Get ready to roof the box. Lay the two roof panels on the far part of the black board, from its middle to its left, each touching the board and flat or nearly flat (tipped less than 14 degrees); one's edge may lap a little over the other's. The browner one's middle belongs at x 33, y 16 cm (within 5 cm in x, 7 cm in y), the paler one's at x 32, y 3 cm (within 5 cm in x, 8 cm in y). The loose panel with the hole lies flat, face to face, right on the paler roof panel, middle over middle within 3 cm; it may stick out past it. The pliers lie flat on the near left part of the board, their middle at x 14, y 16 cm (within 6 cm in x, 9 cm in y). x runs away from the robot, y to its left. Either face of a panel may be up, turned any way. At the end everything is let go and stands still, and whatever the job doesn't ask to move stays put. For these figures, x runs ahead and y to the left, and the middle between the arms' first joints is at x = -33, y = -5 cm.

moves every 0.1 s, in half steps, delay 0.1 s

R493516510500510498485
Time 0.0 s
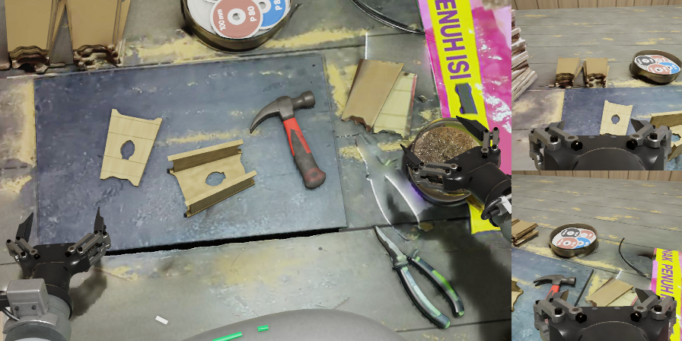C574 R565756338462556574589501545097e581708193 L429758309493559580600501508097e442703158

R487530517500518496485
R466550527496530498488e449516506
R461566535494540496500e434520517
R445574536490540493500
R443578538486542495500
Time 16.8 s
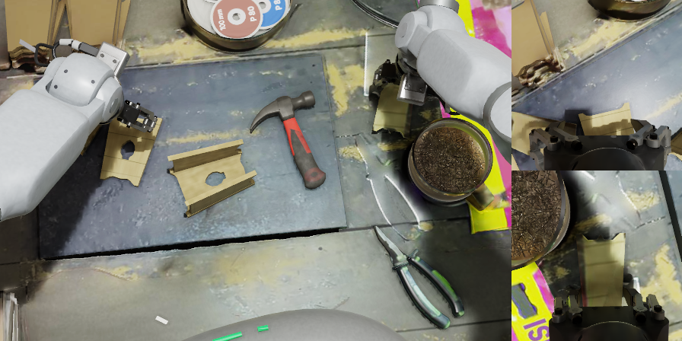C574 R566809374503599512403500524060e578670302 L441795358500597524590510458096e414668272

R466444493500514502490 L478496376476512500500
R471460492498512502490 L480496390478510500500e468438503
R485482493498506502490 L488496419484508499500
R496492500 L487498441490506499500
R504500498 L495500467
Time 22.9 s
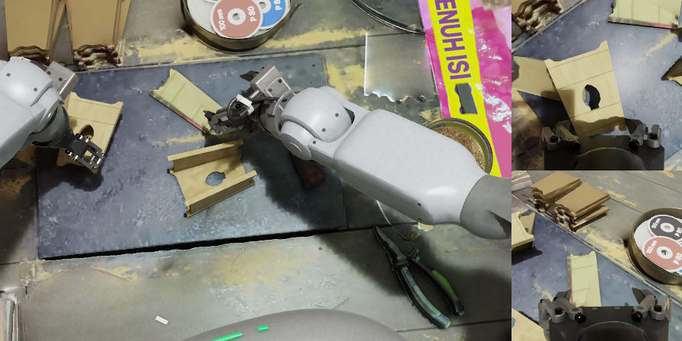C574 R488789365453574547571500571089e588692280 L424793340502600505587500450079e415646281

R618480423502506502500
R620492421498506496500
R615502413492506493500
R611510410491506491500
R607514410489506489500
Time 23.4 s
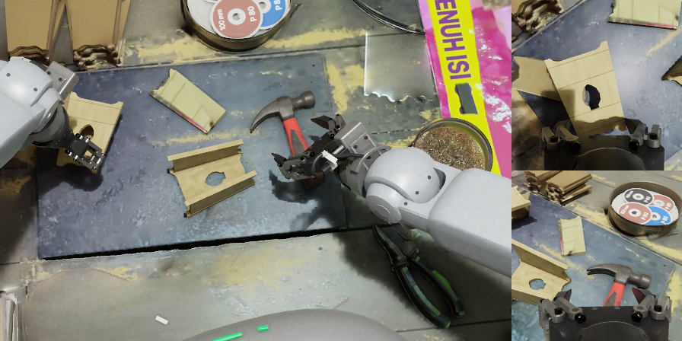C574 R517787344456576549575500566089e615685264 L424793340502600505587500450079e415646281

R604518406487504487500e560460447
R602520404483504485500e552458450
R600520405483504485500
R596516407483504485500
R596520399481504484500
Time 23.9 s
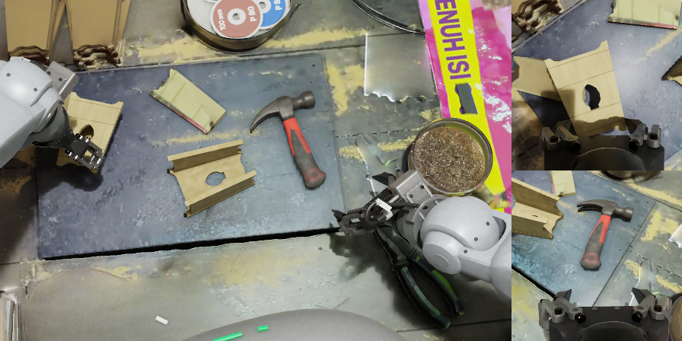C574 R543793320468586539578500563089e629674252 L424793340502600505587500450079e415646281

R592518395481502484500
R593518393479502482500
R591514391479504482500
R589512393479504484500
R580508400479502486500
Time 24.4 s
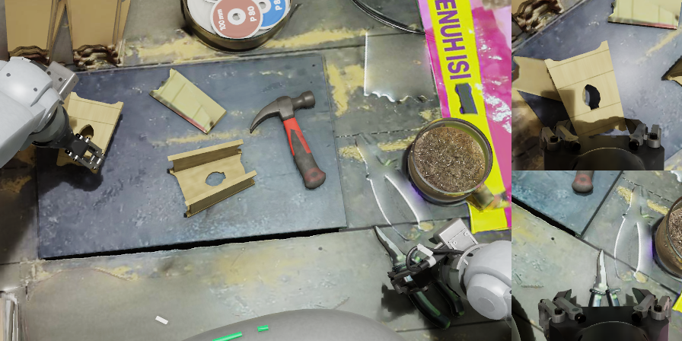C574 R566798293482595524580500560089e637662247 L424793340502600505587500450079e415646281

R571506413483500487500
R551502436487500489500
R538500449489500491500
R518498477
R507500490
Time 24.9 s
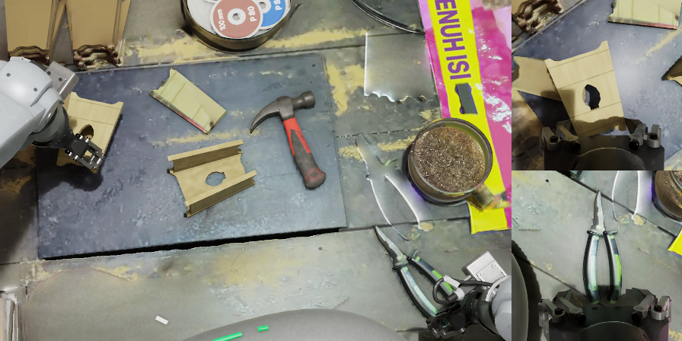C574 R579799276491599512580500559089e640655245 L424793340502600505587500450079e415646281

hold
hold
R486516519 L517504513504492496490
R475530538 L532508527508486495490
R464544551 L561512543515474493490
R466552548504498502500 L580514552519466491490
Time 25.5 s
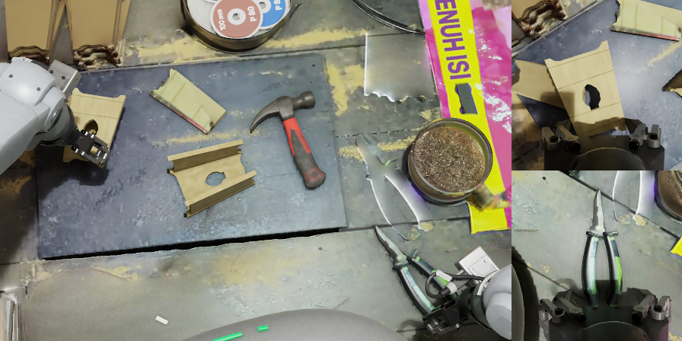C574 R578803279492599511580500560089e638659246 L427794344503599510590501457079e415649281

R475550532 L600512550519464489490
R485542517 L603512544519462491490
R493532508e484520519 L611510537514460495490
R496524506e488512521 L614508529512460495490
R498514502500500500460 L616508527510460497490
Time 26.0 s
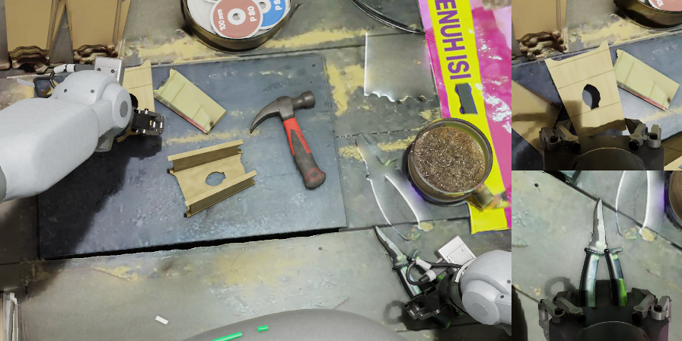C574 R574813284491599512580500560089e634669248 L449797356501596527600502492079e421658281

R498506500498500500460 L609512523506460498490e565566493
R496500504500500500462 L595516513502470498490e563566489
R496500506500500500473 L572522508500476496490
R496500504500500502473e497494516 L540524507498486498490
R496500504500500502473e499494518 L528526504
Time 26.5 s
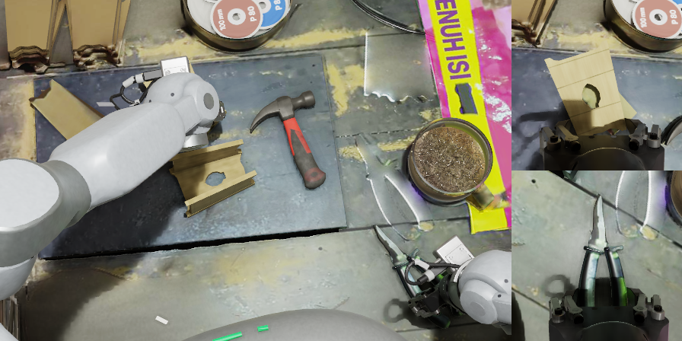C574 R574814284492599511580500560070e633669250 L471801360494595530598501519079e436671280

R498482502 L510522503
R498464502 L506520500
R481442511502492500490 L502512500500500500519e509520489
R469430518502486500490 L506504496498498498519
R464438519504486502490 L506500498498500500516
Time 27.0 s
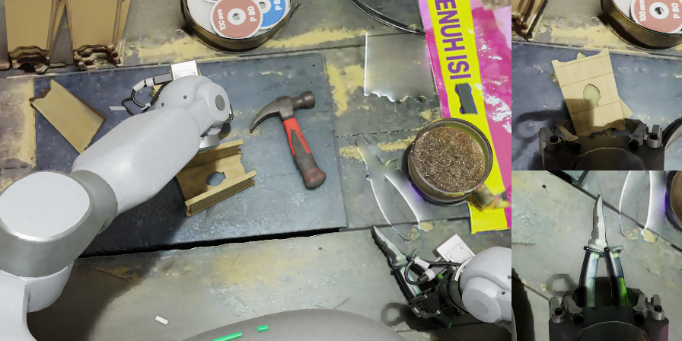C574 R572807283492599510578500563070e634665252 L473806360493595529598501520086e443676278

R471454516504488502490 L504500500500500500505
R485476509502492500490e501484516 L506500498
R493490510e499490516 L506500496
R500498504 L504500498
L504498498
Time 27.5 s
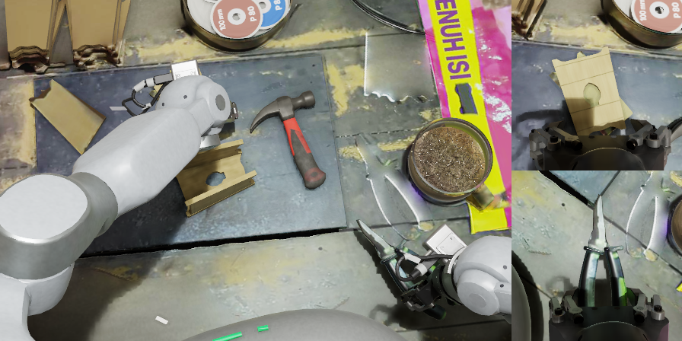C574 R567799285490599511573500568070e635661254 L473806360493595529598501520096e443677278

R500498506 L506498498
R500498506 L506498500
R500498506 L506498500
R498498506 L506498500
R498498506 L506498500
R500498506 L506498500
R500498506 L506498500
R498498506 L504498500
R498498504
R498498504
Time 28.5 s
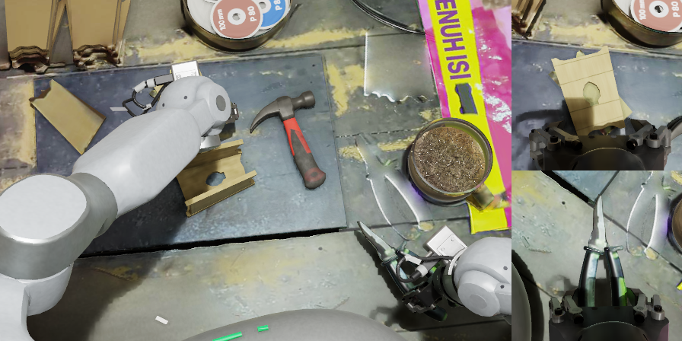C574 R568799285490599511573500569070e635661254 L474806360493595529598501520096e441676278

R498498504
R498498504
R471494514502498506490 L494484500500500498500
R446490522503496512490 L486470499500500496500
R405482531504492520490 L454456498501506488500
R383478535504490524490 L434450495503512482500
R365472536506488527490 L400446500503516488500
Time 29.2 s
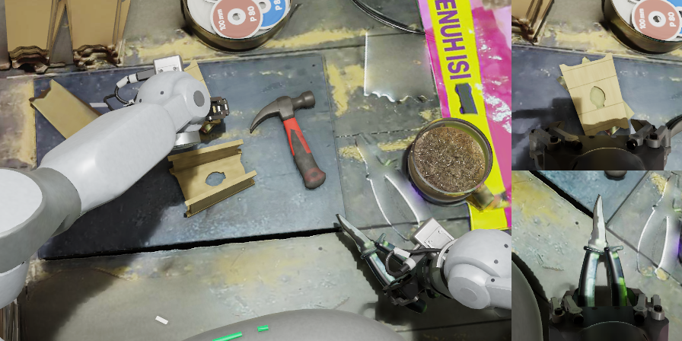C574 R555797289481597512570505571070e633663256 L468799360500595530598494518096e430671278

R363472533506488527490 L398448502499520490500e400458472
R361470529504488526490e465532539 L391448514498520498500e427460480
R361468529502488526490e461532543 L382448523500518506500
R362466521502488524490 L402452526501518512500
R362468515502488524490 L408460525501514516500
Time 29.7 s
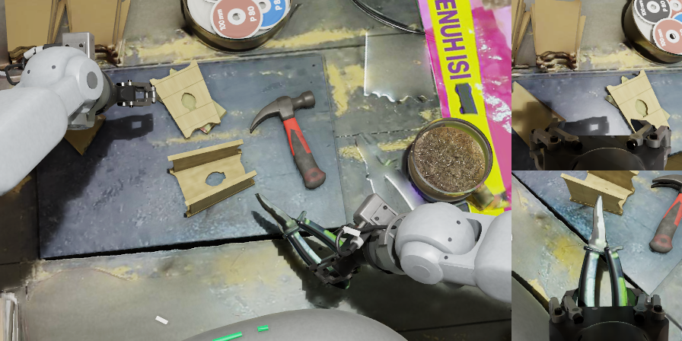C574 R522789297458590512560517578070e625671264 L441785364508595530600492501096e409660274

R358466517502486522490 L434474519499510514500
R358466521502486520490 L451480516499506510500
R354470519501486518490 L473492508500502506500
R352476515501484516490 L490498501e509476515
R350486514501482510490e397532566 L498502498e513476515
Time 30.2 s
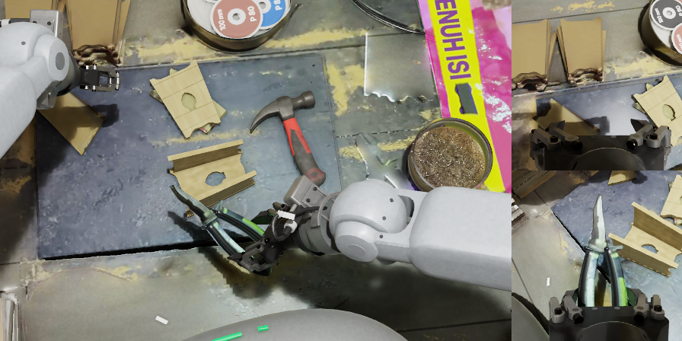C574 R489782301443582507547525585070e610681274 L429780368502596530600500495096e408654275

R353496513502482504490e382526573 L496500500
R358520515507480492490
R366538516507478485490
R388560527510482473490 Le509486511
R413576539515484465490e311476559 Le511482511
